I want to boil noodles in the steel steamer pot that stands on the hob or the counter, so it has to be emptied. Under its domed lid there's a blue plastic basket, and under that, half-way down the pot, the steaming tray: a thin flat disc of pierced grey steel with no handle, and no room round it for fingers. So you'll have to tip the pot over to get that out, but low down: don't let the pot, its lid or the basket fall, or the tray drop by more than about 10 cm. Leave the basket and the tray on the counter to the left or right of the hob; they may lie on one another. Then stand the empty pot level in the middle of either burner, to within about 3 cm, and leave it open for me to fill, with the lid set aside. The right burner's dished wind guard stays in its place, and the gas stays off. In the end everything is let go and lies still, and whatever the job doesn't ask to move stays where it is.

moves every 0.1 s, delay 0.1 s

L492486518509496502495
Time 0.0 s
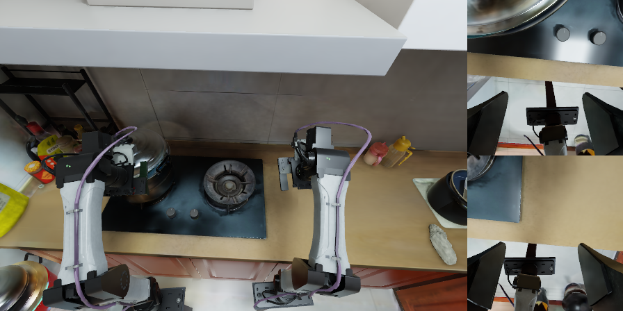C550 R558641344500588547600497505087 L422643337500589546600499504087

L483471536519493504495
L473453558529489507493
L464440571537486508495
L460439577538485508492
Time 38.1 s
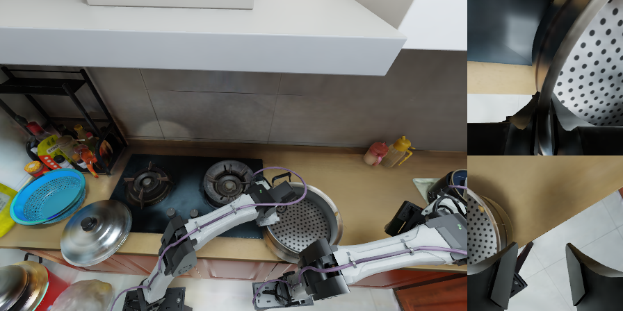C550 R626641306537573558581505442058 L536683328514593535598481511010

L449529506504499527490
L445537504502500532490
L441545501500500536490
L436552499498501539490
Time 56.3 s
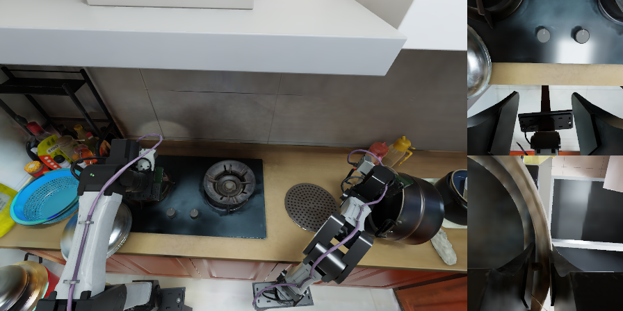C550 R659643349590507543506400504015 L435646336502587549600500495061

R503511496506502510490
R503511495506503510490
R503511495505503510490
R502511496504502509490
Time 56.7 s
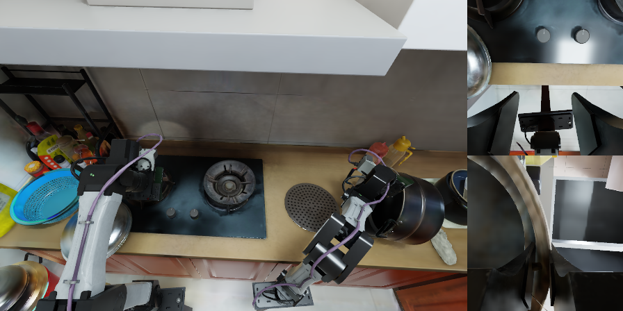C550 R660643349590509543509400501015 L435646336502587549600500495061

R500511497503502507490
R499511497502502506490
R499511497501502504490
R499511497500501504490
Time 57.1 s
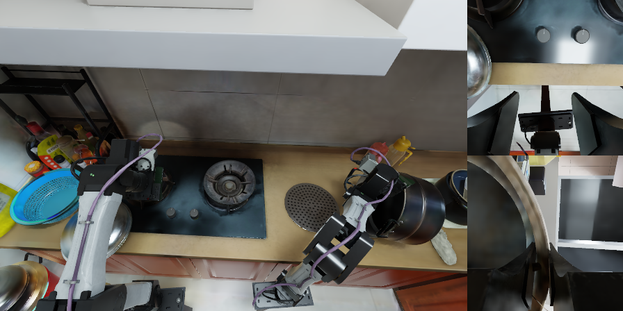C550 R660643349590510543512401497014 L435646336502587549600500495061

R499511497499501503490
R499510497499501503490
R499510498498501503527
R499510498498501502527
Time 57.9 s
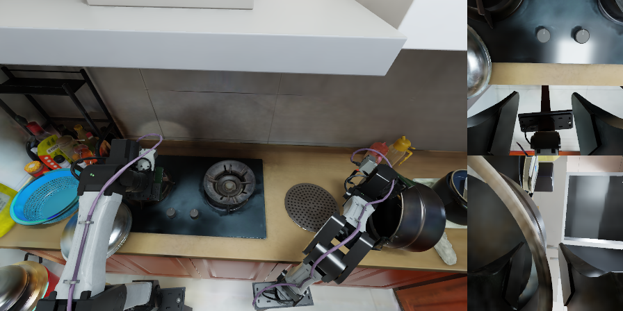C550 R660647348590515541517401499039 L435646336502587549600500495061

R499497502
R503495498500509498500
R506494494498519498500
R511491500499518497500
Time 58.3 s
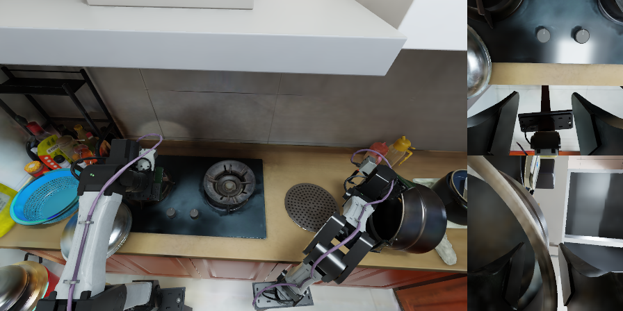C550 R661648346593515534517401499039 L435646336502587549600500495061

R512488510500513497500
R516489504500508498500
R520492497501507499500
R515494497500504499500
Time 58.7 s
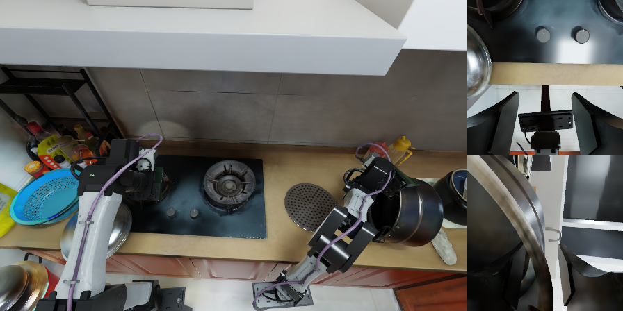C550 R665646348596513524514401498039 L435646336502587549600500495061

R512496497
R508496499
R507495500
R507495500500501500461
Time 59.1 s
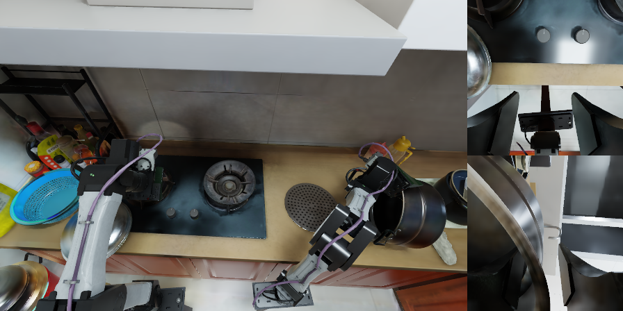C550 R666646348596513523514401498039 L435646336502587549600500495061

R507495500500501500461
R505497500500500500480
R503494503503499499489
R501494503503499499489
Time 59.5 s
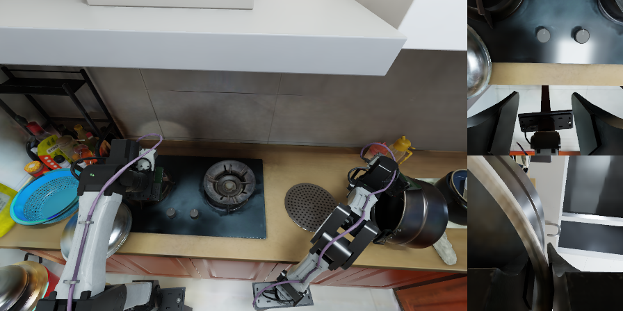C550 R668647347597515520515401501013 L435646336502587549600500495061

R501494503503499499489
R500495503503499499490
R500494502504499499490
R500495502503499499490
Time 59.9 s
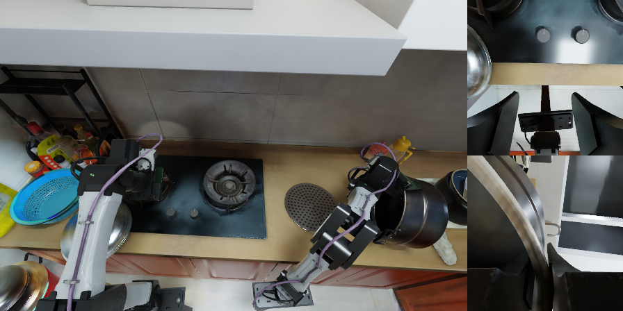C550 R668647347597515520515401500013 L435646336502587549600500495061

R500495502503499499490
R500495503503499499490
R499495503503498499490
R499495503503498499490
R499496504502498499490
R499496504502498499490
R499496503502498499490
R499496503502498499490
R499496503
R499496503
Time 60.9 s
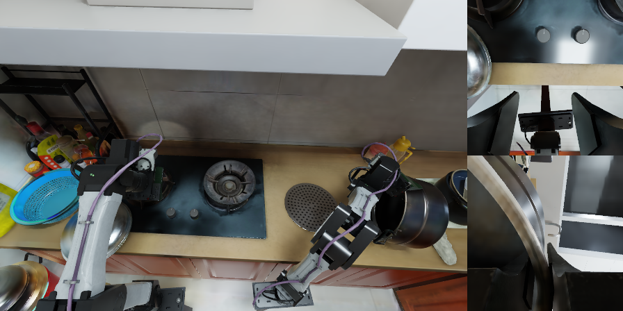C550 R668646346597515520515401500013 L435646336502587549600500495061

R498496503
R498496503
R498496502
R499496501
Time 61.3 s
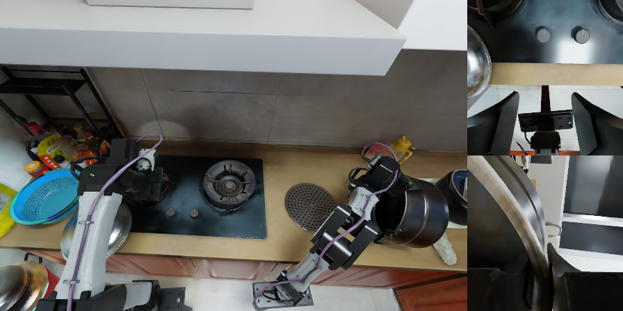C550 R668646347597515521515401499013 L435646336502587549600500495061

R499497500
R499497499
R499497499
R499497499
R500482491499504494490
R500468484497507489490
R498449482499508485490
R496430480501508480490
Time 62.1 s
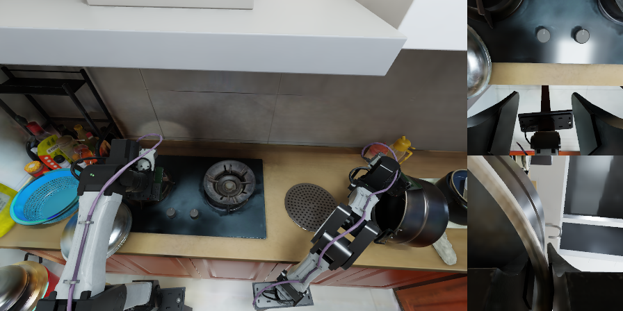C550 R668646347597515522515401499013 L435646336502587549600500495061

R492415477502508479490
R489400473503509479490
R479391471506510483490
R470380469509510487490
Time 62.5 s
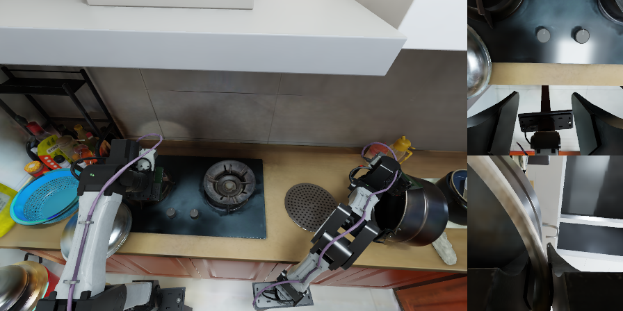C550 R669645347597515521515401501012 L435646336502587549600500495061

R459380467511510492490
R451381466512510495490
R448389465513510498490
R449401462512511500490
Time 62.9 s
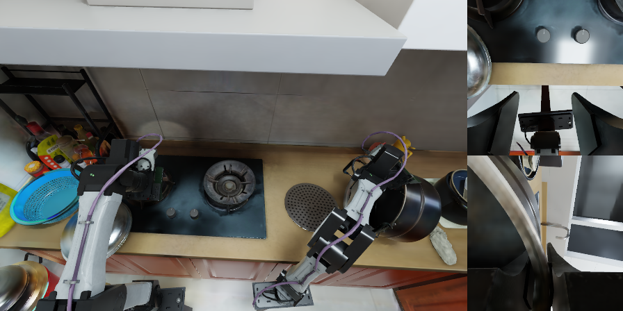C550 R659636349593528524530405496012 L435646336502587549600500495061

R451419460510511504490
R452436460508510507490
R449453463507509512490
R446465468507506516490
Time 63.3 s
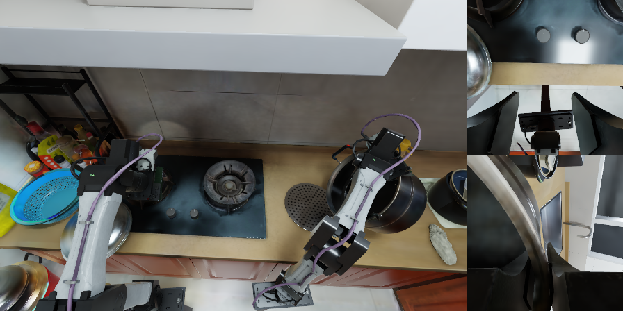C550 R644629347585547525551416485012 L435646336502587549600500495061

R441475474507504520490
R440487480508503523490
R441498488509502526490
R443509494509501529490
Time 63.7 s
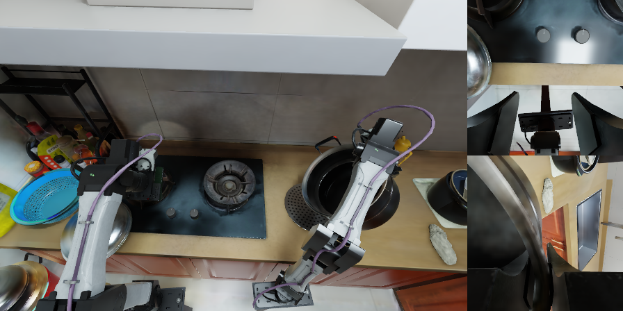C550 R627628347569564533572434477012 L435646336502587549600500495061

R443514499509501531490
R441513502510501532490
R434508506513500535490
R429502510516500536490
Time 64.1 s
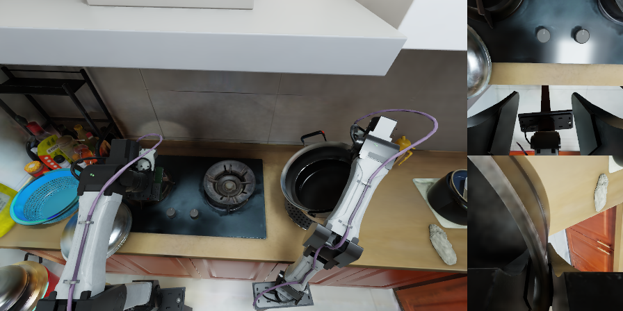C550 R611636349546580538589464471012 L435646336502587549600500495061

R425497513517501537490
R421495516517503538490
R412492522515502536490
R404491527514501534490
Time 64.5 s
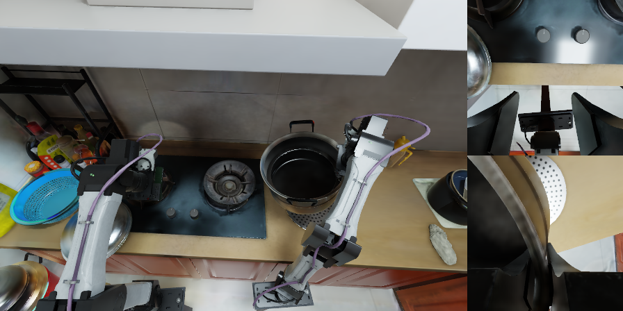C550 R595638356523585548593494465012 L435646336502587549600500495061

R395493532512499530490
R391493535512498527490
R392488537513497523490
R397483538514498520490
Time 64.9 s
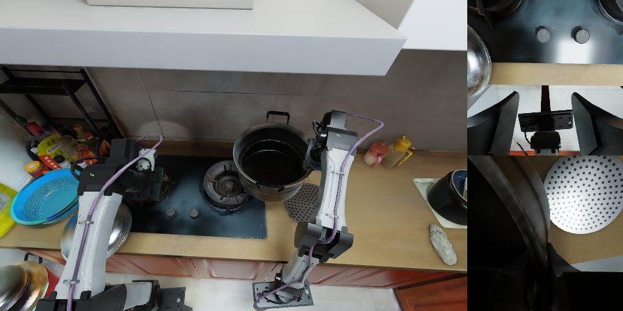C550 R565644367505587549594512469012 L435646336502587549600500495061

R405481541515498517490
R411484545515498515490
R428489545514498513490
R442487543516499512490
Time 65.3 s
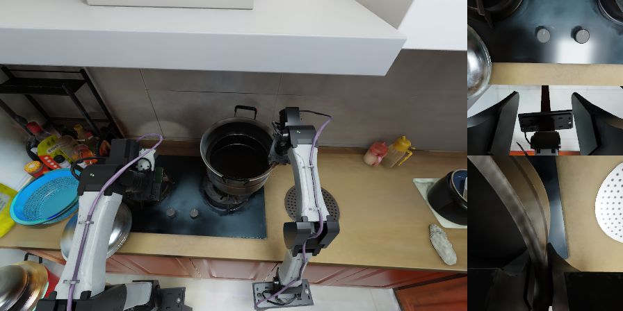C550 R537648376495586550595519476012 L435646336502587549600500495061

R464484534517501511490
R481482527519503511490
R493491516514503508490
R499496504510503504490
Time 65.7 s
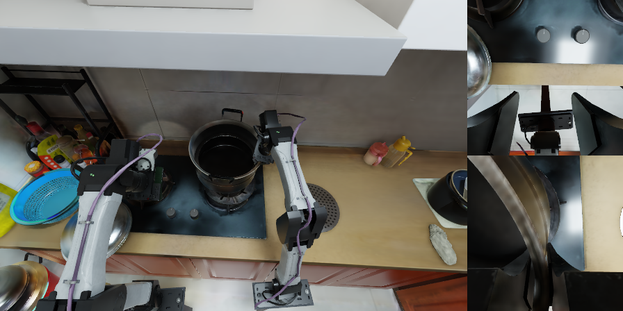C550 R530658382494587549595520475012 L435646336502587549600500495061

R504488498509501500490
R505481498509500498490
R504474501510499497490
R505478500507499495490
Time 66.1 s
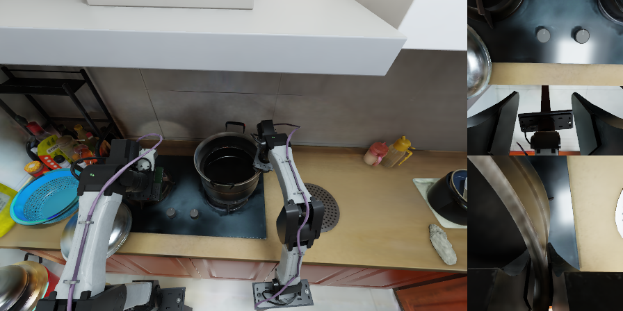C550 R533667380501590543595512471012 L435646336502587549600500495061

R506484498505499494490
R506489496502500492490
R506494496501500491490
R506499496499500491490
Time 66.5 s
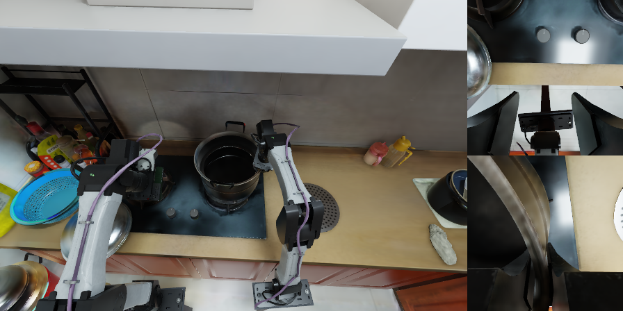C550 R533667380502590543595512471012 L435646336502587549600500495061

R506499496499499491490
R507499496499499491490
R507499495498499491490
R508499495498499492490
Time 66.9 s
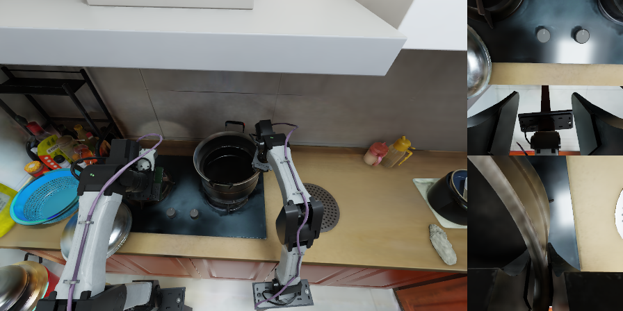C550 R532666380503590544595511471012 L435646336502587549600500495061

R508499495498499492490
R508499495498499492490
R508500495498499492490
R508501495498499493490
R509503495497499495490
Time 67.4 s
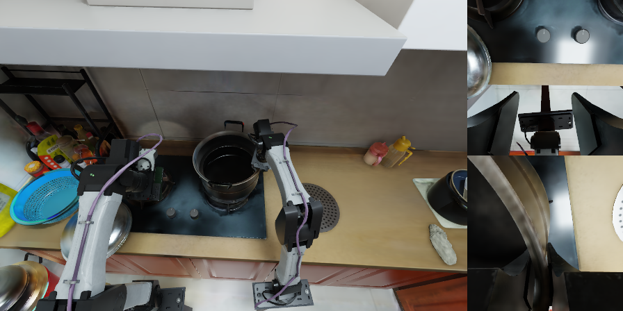C550 R532665380505589545595509471012 L435646336502587549600500495061

R508504495497499495490
R508504495497499496490
R507505495497499496490
R506505495497500497490
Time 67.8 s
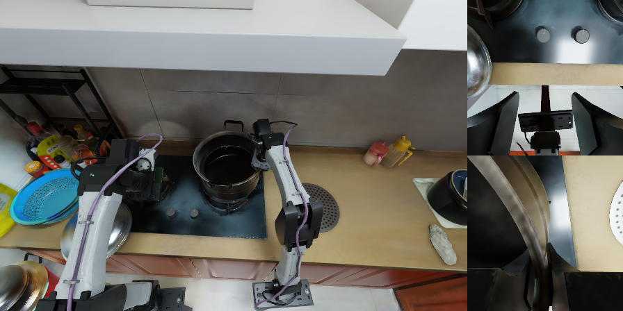C550 R532665381506589545596508472012 L435646336502587549600500495061

R506505495497500497490
R505505495497500498490
R504505495497500498490
R502505495497499499490
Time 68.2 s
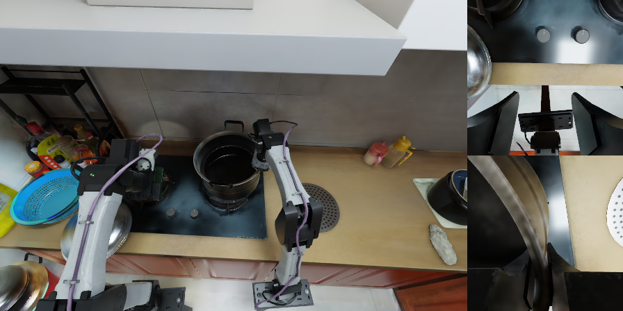C550 R533665381508589545596506472012 L435646336502587549600500495061

R500505495497499500490
R499505495497499500490
R499504496497499500490
R499504496
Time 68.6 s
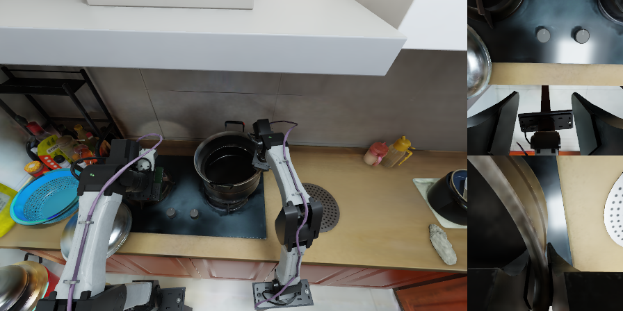C550 R534665380509589544596504471012 L435646336502587549600500495061

R499504497
R498503498
R498503500
R498503500
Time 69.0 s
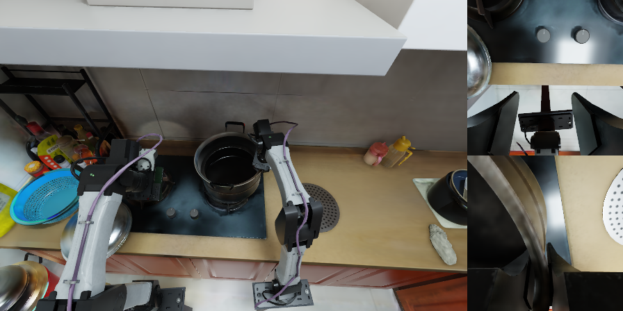C550 R534666379509590543596504471012 L435646336502587549600500495061

R498502500
R498502500
R498502500
R488497504502498508490
R477492507504496516490
R476482502507497521490
R475472496510498526490
R476472497511498523490
R477471498511498519490
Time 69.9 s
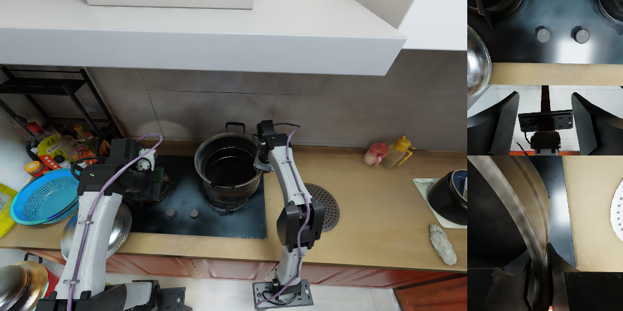C550 R534667378502590543595511472012 L435646336502587549600500495061

R484481497506499511490
R492491495502500505490
R496495496502501502490
R500499497501502499490
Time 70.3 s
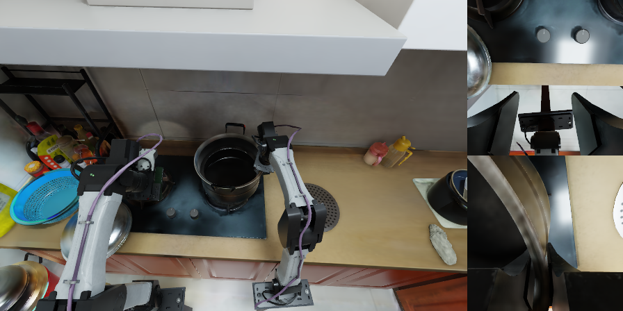C550 R533667377501591542595512472012 L435646336502587549600500495061

R500502498500502498490
R499506498499502497490
R499506498499502497490
R499505498498502497490
R499506497
R499506497
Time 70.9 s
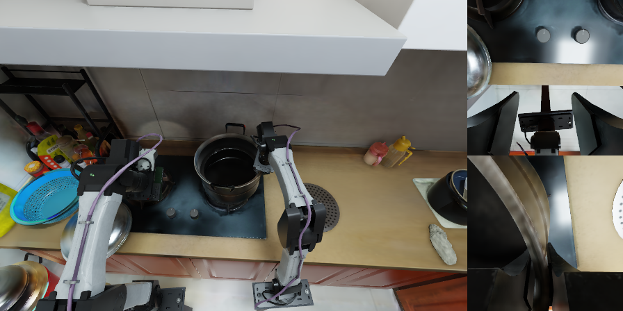C550 R533667378502590543595511472012 L435646336502587549600500495061

R499505497
R499505497
R499505497
R499505498
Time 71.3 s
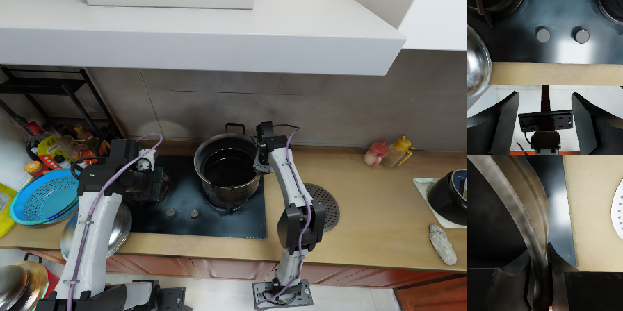C550 R533667378504590543595509472012 L435646336502587549600500495061

R499505499
R498504499
R498504499
R498504499
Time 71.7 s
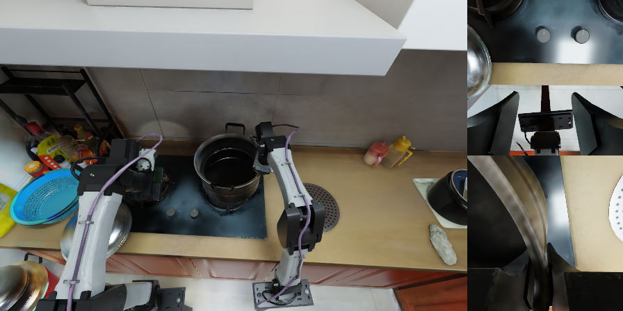C550 R534667378505590543595508471012 L435646336502587549600500495061

R500498499500500502540
R502493500502501501540
R503489503504501501535
R505484507506502501507
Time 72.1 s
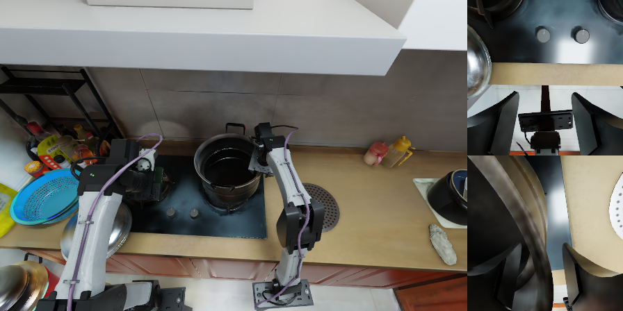C550 R533668377505591541596507472054 L435646336502587549600500495061

R507469507512503500500
R508454507518504498500
R506432504527504498500
R503411502535504499500
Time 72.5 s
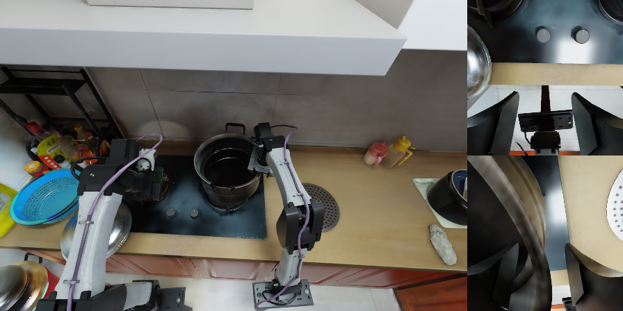C550 R534666377508590543596505472056 L435646336502587549600500495061

R502403489540503501500
R504409478540503503500
R506434460531500504505
R506452452524497504505
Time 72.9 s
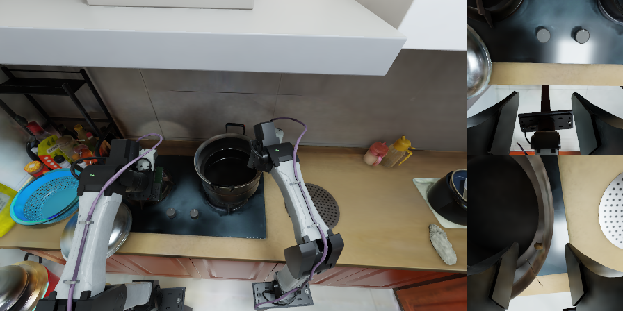C550 R532645367508573567596512476058 L435646336502587549600500495061

R520465460518499503500
R533470472514501503500
R537474485512503502500
R534479491509503502500
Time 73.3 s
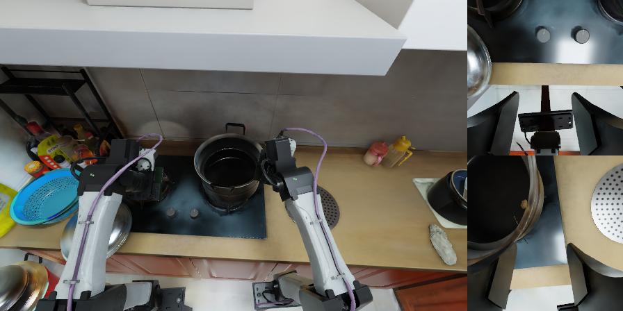C550 R540639355509567573596514475061 L435646336502587549600500495061

R517482494508500502500
R507483496508498502500
R502483496508497502500
R502483496508498502500
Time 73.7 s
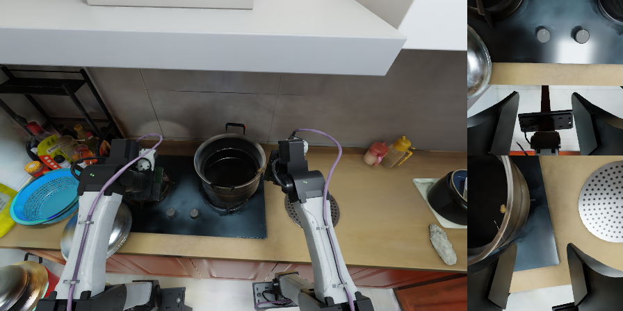C550 R544639354511567573595514473061 L435646336502587549600500495061

R503483496508498502500
R503483496508499502500
R502484498508499502500
R500488501506499502500
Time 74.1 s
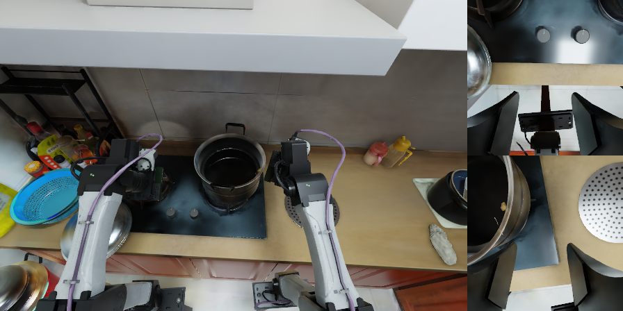C550 R545636352509564576595516475061 L435646336502587549600500495061

R500494504504499501500
R499498506
R499498505
R500498504
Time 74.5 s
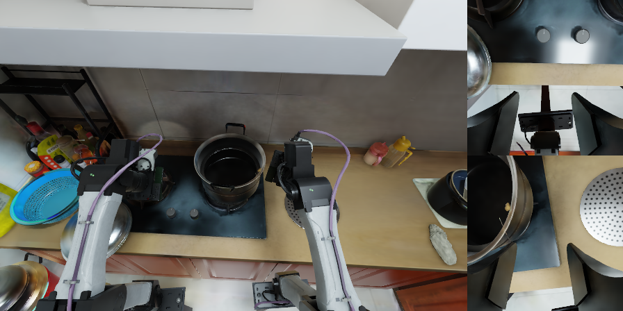C550 R545635352508563578596517476061 L435646336502587549600500495061

R500499502
hold
hold
hold
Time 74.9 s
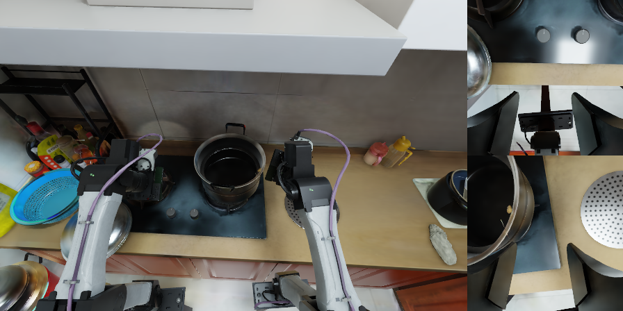C550 R545635353508562578596518476061 L435646336502587549600500495061

hold
hold
hold
hold
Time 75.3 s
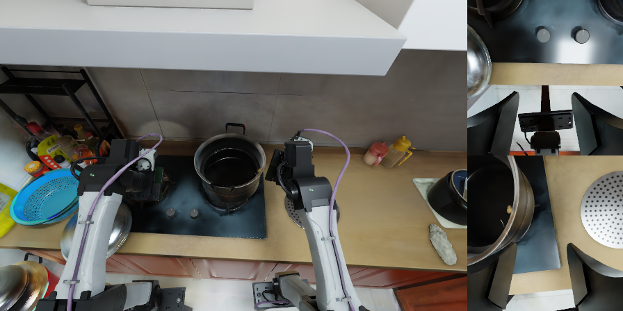C550 R545635353508562578596518476061 L435646336502587549600500495061

hold
hold
hold
hold
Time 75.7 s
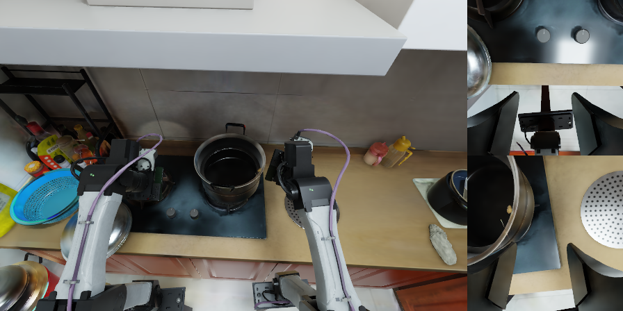C550 R545635353508562578596518476061 L435646336502587549600500495061

hold
hold
hold
hold
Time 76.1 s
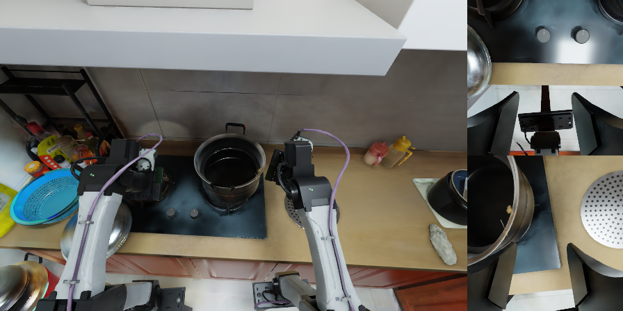C550 R545635353508562578596518476061 L435646336502587549600500495061

done
